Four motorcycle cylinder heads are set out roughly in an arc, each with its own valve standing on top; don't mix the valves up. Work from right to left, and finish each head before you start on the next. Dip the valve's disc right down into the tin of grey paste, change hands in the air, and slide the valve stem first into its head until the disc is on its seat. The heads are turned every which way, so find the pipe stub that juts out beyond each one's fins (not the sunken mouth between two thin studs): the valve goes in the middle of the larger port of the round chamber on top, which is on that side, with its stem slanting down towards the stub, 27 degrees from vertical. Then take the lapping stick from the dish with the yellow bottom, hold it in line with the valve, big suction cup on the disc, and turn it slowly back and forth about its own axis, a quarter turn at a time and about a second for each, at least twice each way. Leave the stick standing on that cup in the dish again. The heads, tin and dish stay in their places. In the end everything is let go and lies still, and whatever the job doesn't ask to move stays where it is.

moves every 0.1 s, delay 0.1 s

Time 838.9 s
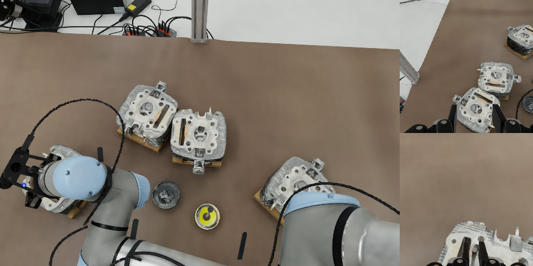C566 R396669286431571516523500597006 L433584344566574515512510401045

R501500500500500500494
R501501500500500500494
R501491500500500500494
R501480500
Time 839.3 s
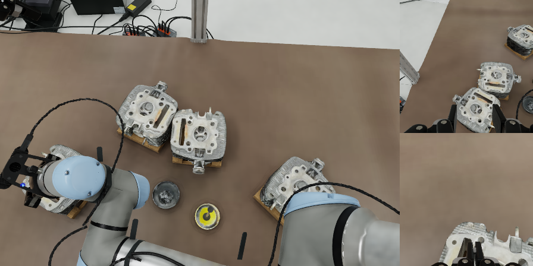C566 R396669286431571516523500597006 L433584344566574515512510401045

R517466501499507498494
R532456502498515497494
R547448503497522496494
R556443503496526495494
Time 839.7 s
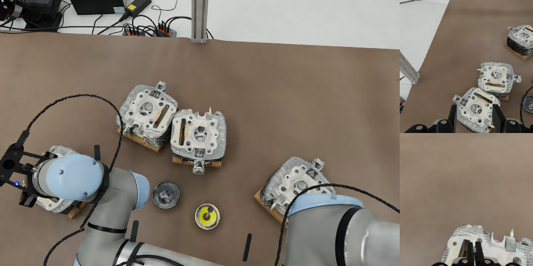C566 R400660287433572520529500596006 L433584344566574515512510401045

R562441501496528495494
R565440501496529494494
R551455501497523495494
R536470501498516497494
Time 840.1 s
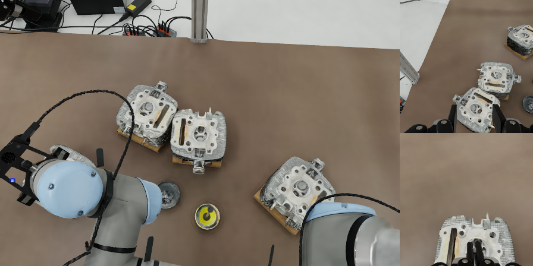C566 R414646287443575532551502586006 L433584344566574515512510401045

R521484500499509498494
R511493500500505499494
R505498500
R503500500
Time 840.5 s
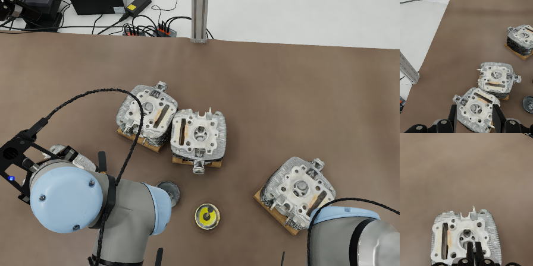C566 R419641287446576536557502582006 L433584344566574515512510401045

hold
hold
hold
hold
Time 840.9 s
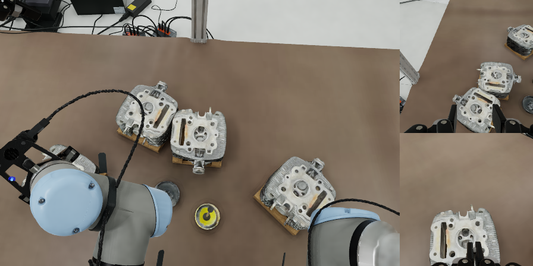C566 R419641287447576537558501582006 L433584344566574515512510401045

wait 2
R510513501499502500494
R540543503497509498494
R584581504496518496494
R579573504496517497494
R613593503496523495494
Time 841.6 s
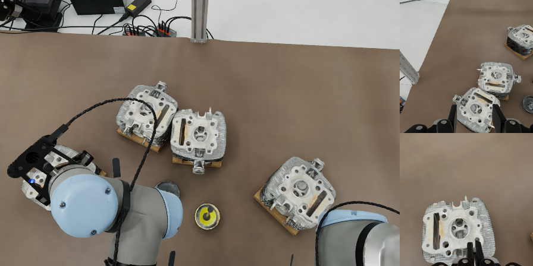C566 R430654288452578539564502576006 L433584344566574515512510401045

R589570502497518497494
R614579501498522496494
R588557500498517497494
R600559499499519497494
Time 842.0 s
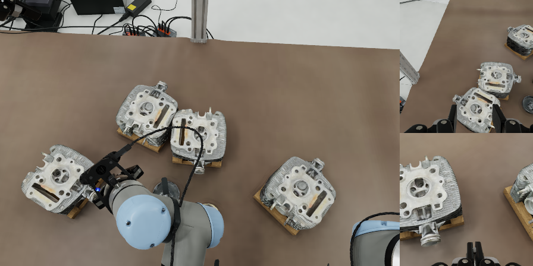C566 R455673288461581544576501565006 L433584344566574515512510401045

R588547499499517498494
R567534499500513498494
R544521499500508499494
R524510500500505500494
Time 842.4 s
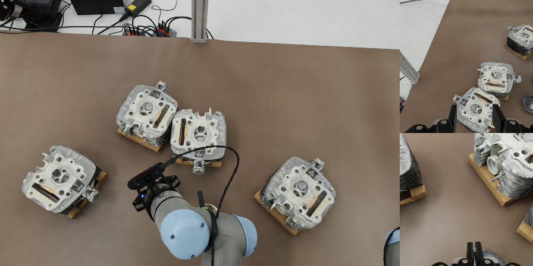C566 R474684288469582548584500554006 L433584344566574515512510401045

R511504500
R505500500
R502499500
hold
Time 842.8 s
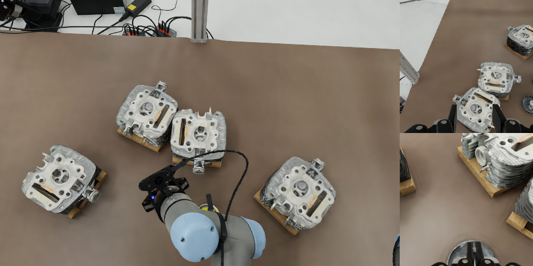C566 R477685288470582548585500553006 L433584344566574515512510401045

hold
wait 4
R499510500
R499528500
R499538500
